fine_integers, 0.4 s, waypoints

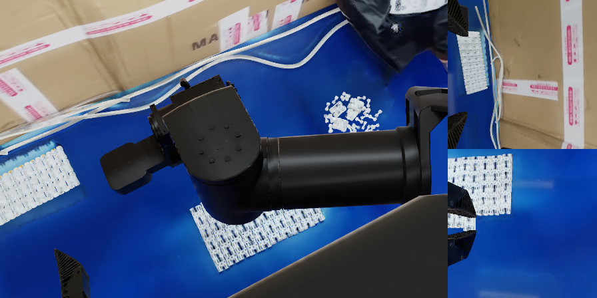R 272 -29 25, -18 0 -98, 98 1 -18, 19. L 271 230 196, 81 -10 -57, -12 -99 0, 95. Camera 154 16 963, 16 -8 -98, -42 -91 0
27238,-2868,2482,-21166,-21329,2000,1896,27076,23040,19582,27305,-1694,14191,9460

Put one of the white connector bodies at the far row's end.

26746,-3088,1954,-21149,-21305,2003,1400,27076,23040,19582,27305,-1694,14191,9460
